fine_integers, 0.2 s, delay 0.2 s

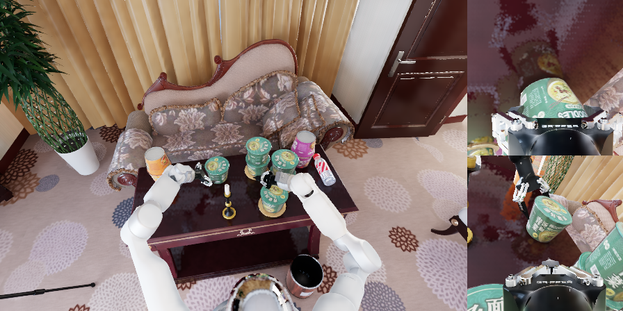R 691 -93 114, 58 63 -52, 81 -34 48, 0. L 790 132 53, 52 -54 -66, 84 47 28, 102. Camera -86 43 1111, 69 -3 -72, -8 -100 -3
69067,-9272,11356,-19967,-17349,-14782,0,79036,13203,5264,12791,19128,-2181,10173

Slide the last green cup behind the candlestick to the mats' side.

73261,-6539,8237,-21768,-17611,-13062,0,77385,6904,5332,15784,17608,-3275,10280
